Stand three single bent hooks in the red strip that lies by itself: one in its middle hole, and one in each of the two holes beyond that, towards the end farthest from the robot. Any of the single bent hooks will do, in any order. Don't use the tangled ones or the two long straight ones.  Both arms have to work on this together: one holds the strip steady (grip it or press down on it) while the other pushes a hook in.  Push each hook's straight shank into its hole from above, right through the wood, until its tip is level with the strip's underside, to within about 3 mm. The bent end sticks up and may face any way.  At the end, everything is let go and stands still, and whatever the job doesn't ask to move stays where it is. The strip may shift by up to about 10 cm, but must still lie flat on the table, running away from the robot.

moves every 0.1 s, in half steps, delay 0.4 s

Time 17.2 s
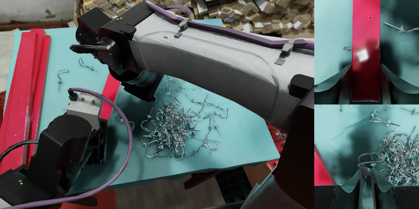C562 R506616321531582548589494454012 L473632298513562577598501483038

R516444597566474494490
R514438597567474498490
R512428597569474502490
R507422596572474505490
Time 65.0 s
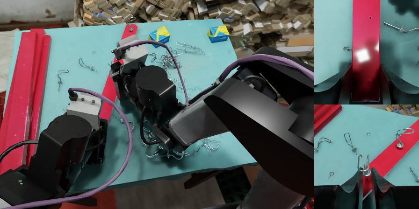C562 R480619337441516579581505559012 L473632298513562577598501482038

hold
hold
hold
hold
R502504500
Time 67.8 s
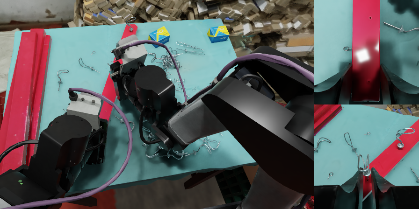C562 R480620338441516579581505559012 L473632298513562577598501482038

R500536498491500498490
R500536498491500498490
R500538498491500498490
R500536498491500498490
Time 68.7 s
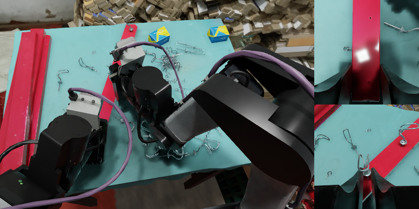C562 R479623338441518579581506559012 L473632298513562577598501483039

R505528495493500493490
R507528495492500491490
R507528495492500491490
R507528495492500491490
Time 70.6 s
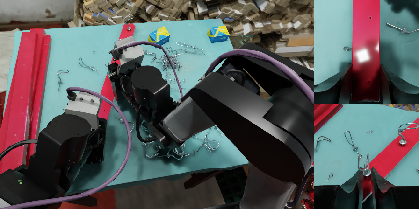C562 R478623338441518578580507559012 L472632298512562577599501484038

R507448495512500508490
R508448497512500508490
R508448497512500508490
R504450497510500508490
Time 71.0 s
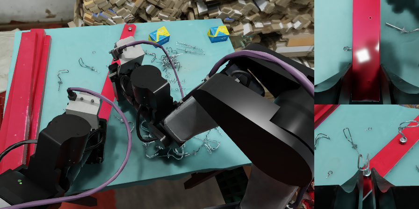C562 R479623338441520578581506559012 L472632298513562577599501483039

R498458500510500508490
R496472503507500507490
R498488500
R498492500
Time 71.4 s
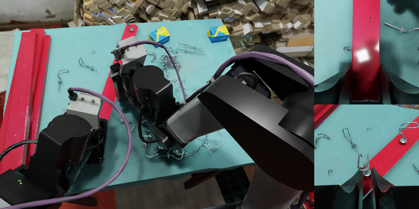C562 R480620337441518579581507559012 L473632298514562577598501482038

R498490500
R496490503
R498492502
R498496502
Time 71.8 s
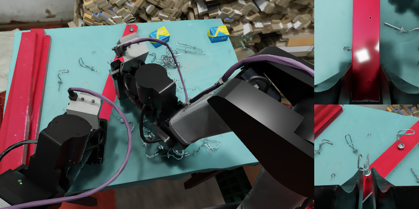C562 R480618337441516579581507559012 L473632298514562577598501482038

hold
hold
R500504500
R500506500
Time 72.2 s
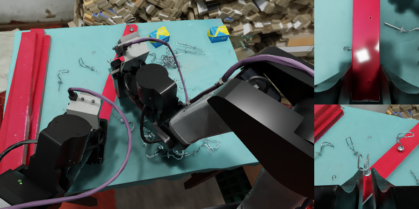C562 R480617338441513579581507559012 L473632298514562577598501482038

R500504500
R500504500
R500504500
R500504500
R500504500
R504504497
R509504496
R509510494499500496490
R509514494
R506516497497500496490
R504520499
R502524500497500494490
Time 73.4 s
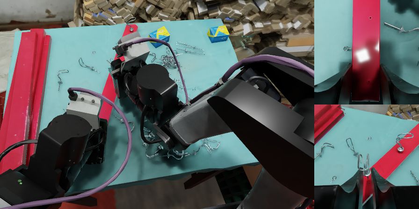C562 R480617337441514579581507559012 L473632298514562577598501482038

R502530500495500495490
R502528502495500495490
R502526502495500495490
R500524502497500494490
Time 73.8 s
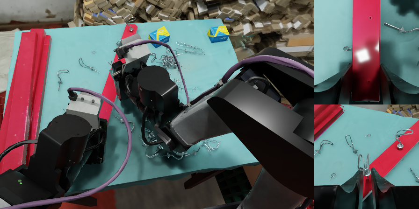C562 R480618337441515579581507559012 L473632298513562577598500482039

R499524504497500494490
R499526504495500495490
R497522507
R495520507
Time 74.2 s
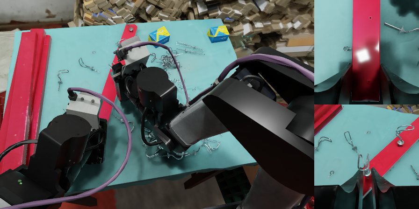C562 R481620337441516579581507559012 L473632298513562577598500483039

R494522509
R494524509497500496490
R494528509495500495490
R497528507495500493490
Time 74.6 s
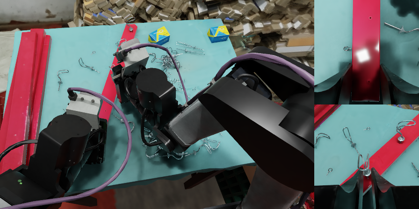C562 R481622337441518579581506559012 L473632298513562577598500483039

R499528504493500493490
R500528502493500493490
R500528502493500493490
R500528502493500493490
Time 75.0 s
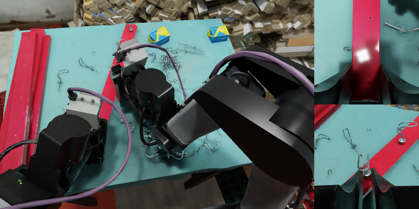C562 R480622337441517579581506559012 L473632298513562577598500483038

R500528502493500493490
R500528502493500493490
R504524499495500493490
R504516499495502495490
R504510499
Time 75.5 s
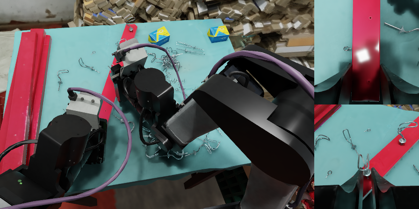C562 R479623338441517579581506559012 L473632298513562577598500483038

R504508499
R504506499
R506506499
R506504499
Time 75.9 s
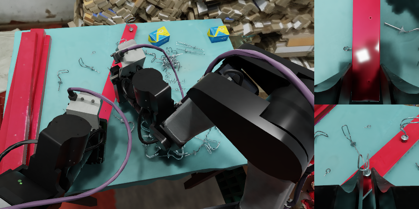C562 R479625338441520578581506559012 L473632298513562577598500483039

R504504499
R504504499
R504504499
R504504499
R504504499
R504504499
R504502499
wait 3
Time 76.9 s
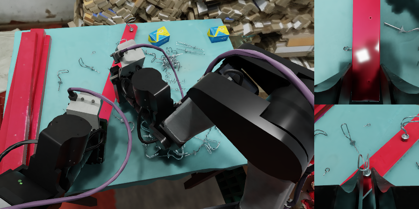C562 R480626338442521579581506558012 L473632298514562577598500482039

hold
R502506500
R504512497500500498490
R504512497
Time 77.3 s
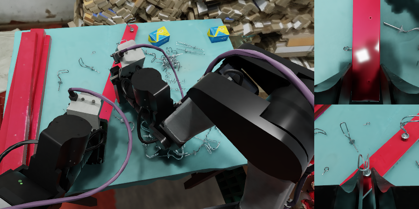C562 R480626338442521579581506558012 L473632298514562577598500482039

R504512497
R502508500500500498514
R502506500500500500513
R502504500500500500512
R492494499503496504500
R497490494503496504500
R500488488503496504500
R508484476503496504500 L500500500500500500519
R514480467503494504500 L500500498500500500519
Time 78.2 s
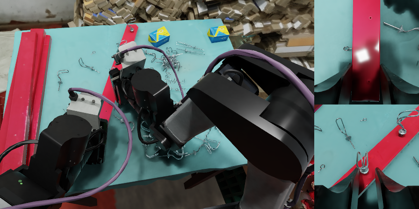C562 R481628338444523579582505557024 L473632298514562577598500482039

R519472458505494505500 L502500500500502498513
R516460454509492506500 L506498501
R516446452516492509500 L506498501
R511430451525492514500 L508498501
